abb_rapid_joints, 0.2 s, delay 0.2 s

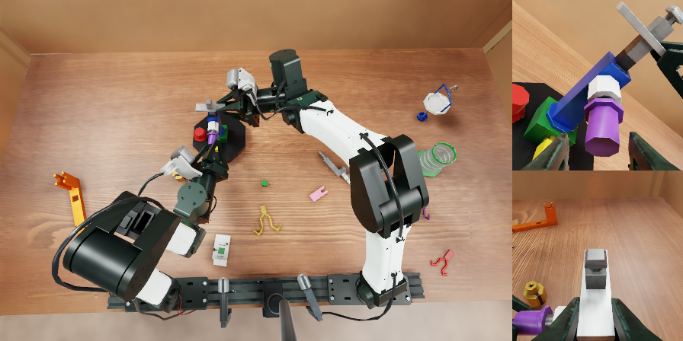R joints 26 124 90 1 -60 -29, 429 106 185, 3 96 -28, 100 -3 0, 20. L joints -27 102 11 84 -18 -46, 351 138 123, 98 -13 -12, -1 -72 69, 39. Camera 61 25 785, 32 0 -95, -2 -100 -1
T_ROB_R: MoveAbsJ [25.6,124.0,90.2,0.6,-59.6,-28.9], vmax, fine, tool0;
T_ROB_R: g_MoveTo 19.8;
T_ROB_L: MoveAbsJ [-27.0,102.3,11.3,83.7,-18.1,-46.4], vmax, fine, tool0;
T_ROB_L: g_MoveTo 39.4;

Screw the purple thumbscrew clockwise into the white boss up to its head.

T_ROB_R: g_MoveTo 7.2;
T_ROB_L: MoveAbsJ [-26.1,103.7,13.5,84.1,-16.7,-46.5], vmax, fine, tool0;
T_ROB_L: g_MoveTo 39.3;
